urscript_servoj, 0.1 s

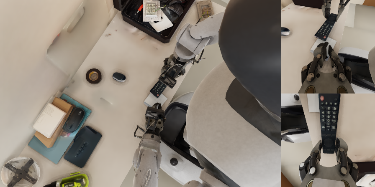R joints -81 -39 47 -125 -57 -31 66, 217 -121 31, 3 37 -93, 100 -9 0, 43. L joints 79 -39 -20 -103 74 -6 15, 187 28 27, 29 -88 -38, -95 -31 0, 0. Camera 202 155 954, 9 -14 -99, -85 -52 0
servoj([-1.4076, -0.6744, 0.8242, -2.1792, -0.9977, -0.5418, 1.1492]) # right
rq_move(163) # right
servoj([1.3814, -0.6730, -0.3479, -1.7980, 1.2901, -0.0989, 0.2553]) # left
rq_move(255) # left

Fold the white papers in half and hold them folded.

servoj([-1.3526, -0.8047, 0.7651, -2.1437, -1.0179, -0.5206, 1.2287]) # right
rq_move(255) # right
servoj([1.3817, -0.6730, -0.3474, -1.7980, 1.2911, -0.0976, 0.2554]) # left
